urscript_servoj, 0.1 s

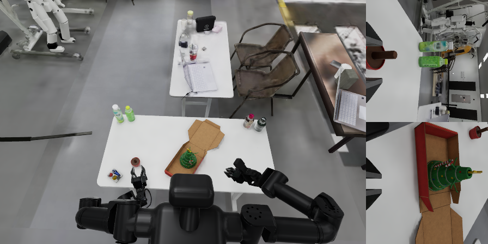R joints -63 -91 99 -128 -56 15 11, 343 -245 157, 41 58 -71, 82 -58 0, 15. L joints -14 58 -84 -96 40 -45 75, 367 316 91, 94 29 -16, 29 -96 -1, 46. Camera -103 28 1376, 55 1 -84, 3 -100 1
servoj([-1.0957, -1.5873, 1.7234, -2.2274, -0.9822, 0.2643, 0.1962]) # right
rq_move(218) # right
servoj([-0.2369, 1.0068, -1.4697, -1.6829, 0.6914, -0.7825, 1.3073]) # left
rq_move(146) # left

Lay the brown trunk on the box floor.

rq_move(217) # right
servoj([-0.2236, 0.9669, -1.4600, -1.5940, 0.6829, -0.8372, 1.2999]) # left
rq_move(147) # left
